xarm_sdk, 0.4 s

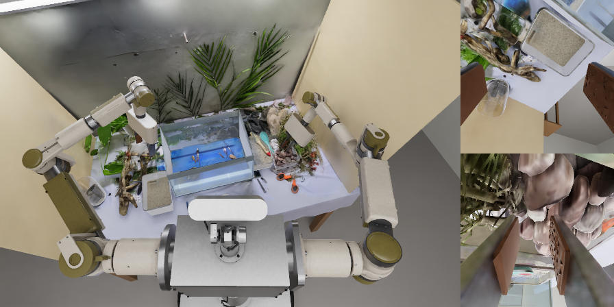R 607 -257 71, -25 43 -87, -86 -52 -1, 24. L 452 354 327, -17 15 -98, -70 -72 1, 80. Camera -148 -18 1255, 52 3 -85, 1 -100 -2
right.set_servo_cartesian([607.4, -257.5, 70.6, -179.6, 29.9, -58.7])
right.set_gripper_position(239)
left.set_servo_cartesian([452.0, 353.6, 327.2, 179.4, 12.8, -44.2])
left.set_gripper_position(805)

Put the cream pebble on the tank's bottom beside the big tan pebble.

right.set_servo_cartesian([606.1, -256.0, 54.0, -179.7, 29.9, -58.7])
right.set_gripper_position(233)
left.set_servo_cartesian([452.1, 350.8, 326.9, 179.3, 12.9, -44.3])
